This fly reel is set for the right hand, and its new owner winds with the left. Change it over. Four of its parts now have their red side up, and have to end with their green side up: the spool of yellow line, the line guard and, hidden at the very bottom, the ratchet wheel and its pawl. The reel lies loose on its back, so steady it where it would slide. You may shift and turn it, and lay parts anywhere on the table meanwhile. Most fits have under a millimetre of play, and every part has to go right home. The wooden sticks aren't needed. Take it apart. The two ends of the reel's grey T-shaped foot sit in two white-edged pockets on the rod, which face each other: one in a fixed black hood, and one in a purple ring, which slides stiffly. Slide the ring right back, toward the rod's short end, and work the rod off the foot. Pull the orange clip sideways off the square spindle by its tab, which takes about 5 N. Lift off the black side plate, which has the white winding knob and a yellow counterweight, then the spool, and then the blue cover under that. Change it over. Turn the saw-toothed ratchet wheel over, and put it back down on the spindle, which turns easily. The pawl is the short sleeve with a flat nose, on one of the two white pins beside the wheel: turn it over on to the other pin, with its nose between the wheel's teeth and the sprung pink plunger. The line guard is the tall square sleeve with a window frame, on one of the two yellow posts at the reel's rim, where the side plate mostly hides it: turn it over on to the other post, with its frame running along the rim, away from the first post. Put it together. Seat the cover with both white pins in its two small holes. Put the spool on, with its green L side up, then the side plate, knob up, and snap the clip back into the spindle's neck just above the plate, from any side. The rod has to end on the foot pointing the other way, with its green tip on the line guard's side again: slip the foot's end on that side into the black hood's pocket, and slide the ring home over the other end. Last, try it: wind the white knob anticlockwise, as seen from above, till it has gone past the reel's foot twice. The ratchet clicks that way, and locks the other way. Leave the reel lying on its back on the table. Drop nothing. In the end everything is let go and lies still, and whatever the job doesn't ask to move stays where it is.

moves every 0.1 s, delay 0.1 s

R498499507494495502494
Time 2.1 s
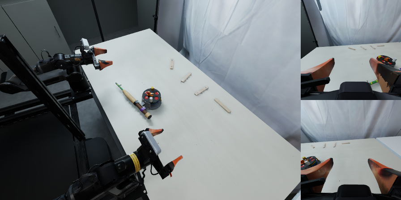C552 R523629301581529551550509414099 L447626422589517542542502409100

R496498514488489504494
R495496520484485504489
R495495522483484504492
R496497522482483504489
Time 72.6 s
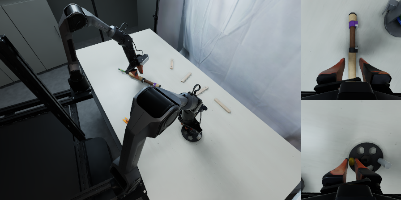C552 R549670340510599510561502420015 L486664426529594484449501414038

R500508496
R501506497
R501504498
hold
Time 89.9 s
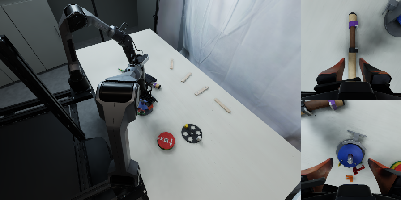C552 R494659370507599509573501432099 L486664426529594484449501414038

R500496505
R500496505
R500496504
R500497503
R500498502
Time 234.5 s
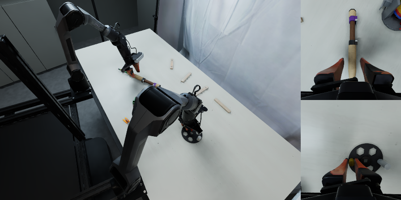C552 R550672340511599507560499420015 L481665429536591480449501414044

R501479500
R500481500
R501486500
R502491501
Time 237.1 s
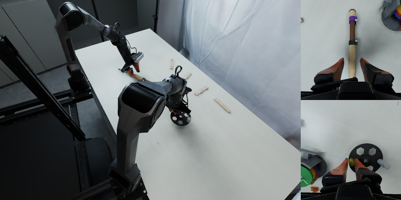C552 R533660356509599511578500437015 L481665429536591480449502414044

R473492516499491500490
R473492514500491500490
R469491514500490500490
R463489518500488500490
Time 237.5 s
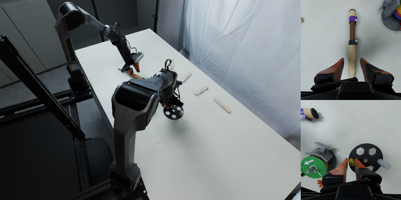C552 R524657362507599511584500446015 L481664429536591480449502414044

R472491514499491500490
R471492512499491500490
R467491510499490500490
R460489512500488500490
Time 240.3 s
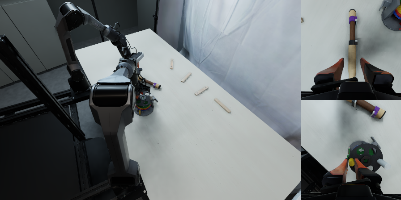C552 R484651372502599513599500486015 L481664429536591480449502414044

hold
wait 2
R500502500499500501490
R500505500
R500506499
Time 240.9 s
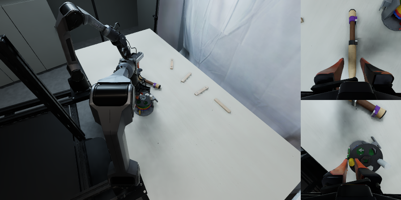C552 R484652372502599513599499487015 L481664429536591480449502414044

R500505499
R500506499
R500507500
R500508500
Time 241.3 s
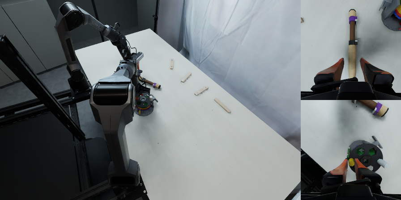C552 R484654372502599512599499487015 L481664429536591480449502414044

R500509500
R500509500
R500509500
R500508500
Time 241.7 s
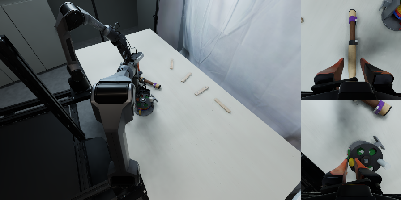C552 R484657372502599513599499487015 L481664429536591480449502414044

R500507501
R500505500
R500503500
R500502500
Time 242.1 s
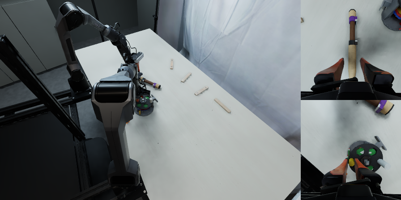C552 R484658372502599512599500487015 L481664429536591480449502414044

R500502500
R500502500
R500502500
R500502500
R500502500
R500502500
R500500500
hold
R500499500
R500498499
R500498499
R500497499
R500496499
R500495499
R499495499
R499495499 L501506499499500500500
R499495498 L501513497
R499495499500500500514 L501519497
R499496499500500500514 L500525500
R499483499500500500511 L501519502
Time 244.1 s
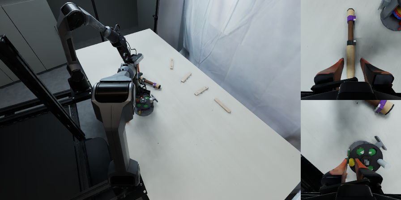C552 R484658372502599513599500486022 L480667428537590478449500414044

R499471499 L502512503
R513466501502492502507 L502506502
R526468504503484504507 L501505501
R523479503503486504500 L501505501
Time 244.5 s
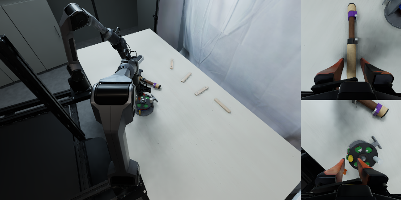C552 R486652372500599512600501491032 L481670428537590479449501414044

R525480503505484504507 L501505502
R527478503506481504507 L501505502
R533473504509477504510 L501504501
R534471503511476503507 L501502501
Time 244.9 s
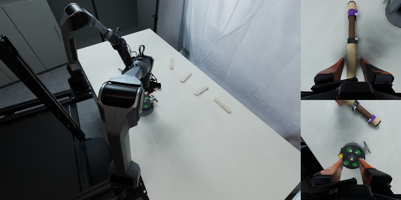C552 R495647373492598516599507509042 L481671429537591479449500414044

R533471502513477501505
R532471501515477500500
R532475500516477499500
R532479500516477498500
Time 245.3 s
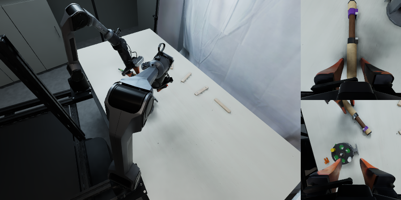C552 R507640373484595525594507534048 L481671429536591479449501414044

R526499500513481498500
R520515501510485498500
R514524501506489499500
R508529501503494500500
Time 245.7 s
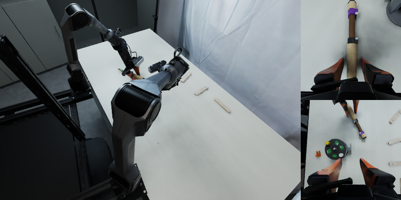C552 R516639373478592534585500553048 L481671429536591479449501414044

R504527501
R502524502500499500500
R501520502
R501516501
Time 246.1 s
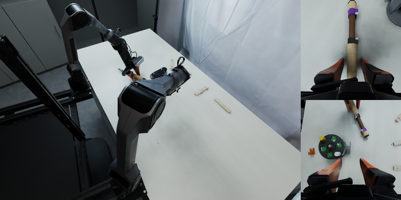C552 R517648373477591534582500557048 L481671429536591479449501414044

R500513501499500500500
R500512501
R500512501
R499511501
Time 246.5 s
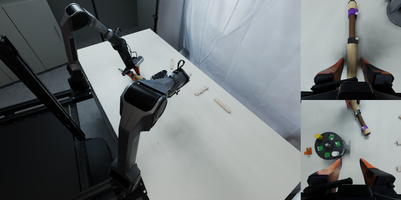C552 R518652373477591533582500557048 L481671429537591479449501414044

R499511501
R499509501
R498506501
R498504501
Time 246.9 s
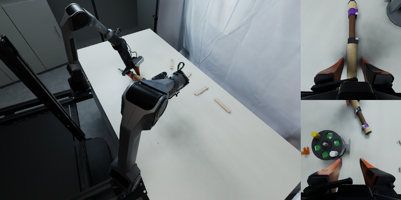C552 R518654373477591533582500557048 L481671429537591479449501414044

R498503501
R498502501
R498502501
R498502501
R499502501
R499501500
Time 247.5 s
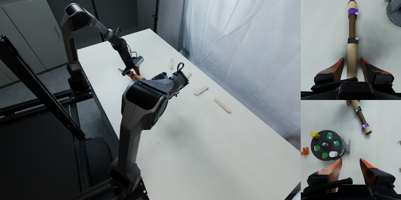C552 R518655373477591533582500557048 L481671429537591479449501414044

hold
hold
hold
L500500500500500500460
L500500500500500500460
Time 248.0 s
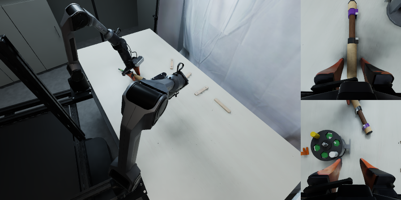C552 R517655373477591533582501557048 L481671429537591479449501414036

L500500500500500500472
L500500500500500500475
L500500500500500500475
L500500500500500500475
L500490500
L500480500
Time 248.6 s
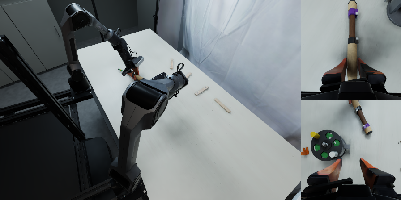C552 R517655373477591533582501557048 L481671429537591479449501414026

L500482499
L499486498
L498492498
L499494498
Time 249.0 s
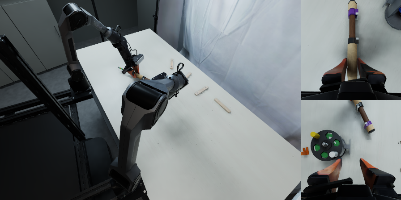C552 R517655373477591533582501557048 L481668429536591480450501414026

L499494499
L499494499
L499496499
L500497499
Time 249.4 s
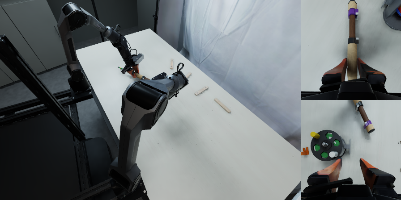C552 R517655373477591533582501557048 L481667429536591479449501414026

hold
hold
hold
hold
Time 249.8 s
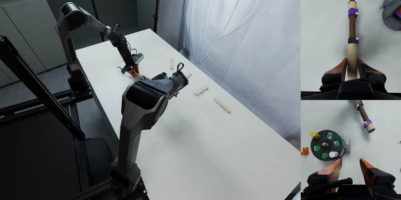C552 R517655373477591533582501557048 L481666429536591479449501414026

L512499491500507499490
L524499482500513499490
L526500479500515500490
L525503473499516501490
L525505470499517502490
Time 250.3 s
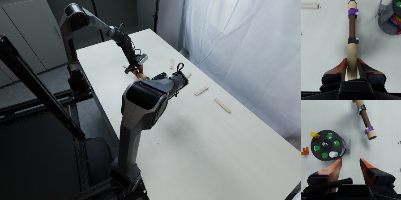C552 R517655373477591533582501557048 L489664424536590476439503421026

L522505472499516502490
L519506473499514502490
L515506475500512502490
L512507477500510502490
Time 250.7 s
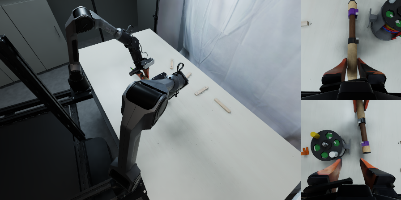C552 R517655373477591533582501557048 L497664416531590470426503433026

L510506481500509502490
L508506485499507502490
L506506488499506502490
L501508489499504502490
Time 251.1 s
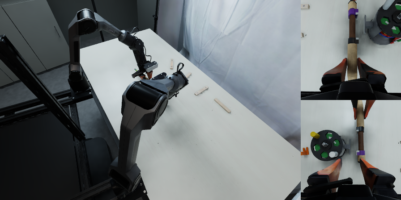C552 R517655373477591533582501557048 L501664410528590467420503440026

L498509490500503502490
L496509490
L495510490
L494511491500501502490
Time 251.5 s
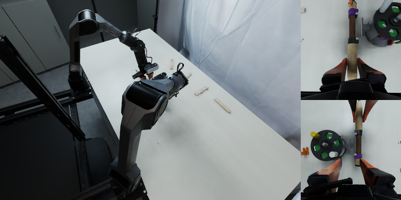C552 R517655373477591533582501557048 L501665407526590466418502443026

L496509495
L499507497
L500506499
L500506499
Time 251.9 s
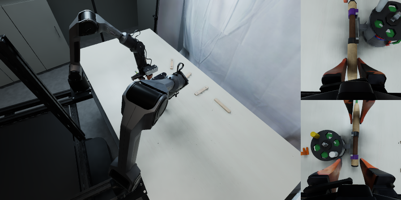C552 R517655373477591533582501557048 L500666406524591465417501444026

L500506499
L500506499
L499505499
L499504499
